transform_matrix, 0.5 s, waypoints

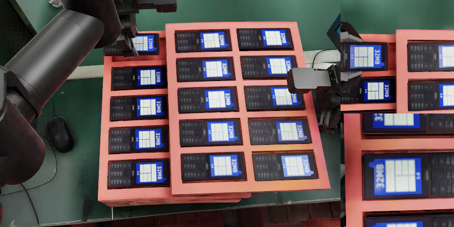R 424 -327 139, 1 17 -99, 100 -4 0, 107. L 598 85 198, 0 -15 -99, -100 4 0, 55. Camera 159 27 914, 34 -2 -94, -7 -100 0
right matrix: 0.038 0.999 0.009 0.424 0.985 -0.039 0.169 -0.327 0.170 0.003 -0.985 0.139; gripper: 0.107
left matrix: -0.043 -0.999 -0.003 0.598 -0.988 0.043 -0.145 0.085 0.145 -0.003 -0.989 0.198; gripper: 0.055

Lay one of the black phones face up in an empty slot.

right matrix: 0.034 0.999 0.009 0.424 0.985 -0.035 0.171 -0.326 0.171 0.003 -0.985 0.140
left matrix: -0.043 -0.999 -0.003 0.598 -0.989 0.043 -0.141 0.081 0.141 -0.003 -0.990 0.191; gripper: 0.044
